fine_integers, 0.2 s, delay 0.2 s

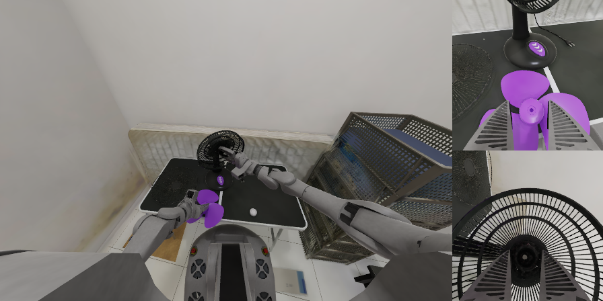R 507 50 311, 65 76 -3, -12 14 98, 55. L 294 168 87, 62 -19 -76, -29 -96 0, 69. Base. Camera -108 24 811, 78 0 -62, 0 -100 0
50668,5019,31133,4984,18356,16671,5467,29447,16831,8733,28273,-4227,10434,6909,0,0,0

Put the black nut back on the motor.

51319,5243,31012,4996,18353,16654,4932,29453,16850,8732,28279,-4238,10447,6978,-7,24,-1
